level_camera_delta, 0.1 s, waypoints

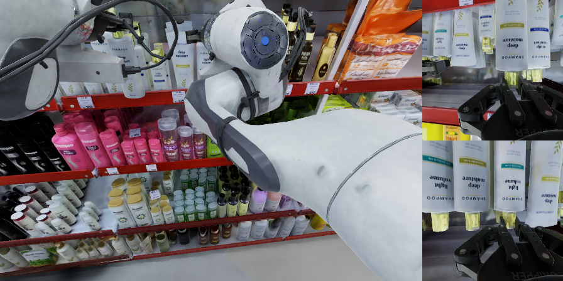R -13 176 620, -24 24 94, -97 1 -25, 21. L -206 131 521, 6 34 94, -100 0 7, 21. Camera 982, 0 67 74, 100 0 0

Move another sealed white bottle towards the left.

R501502498500501500479 L500500500499500500479
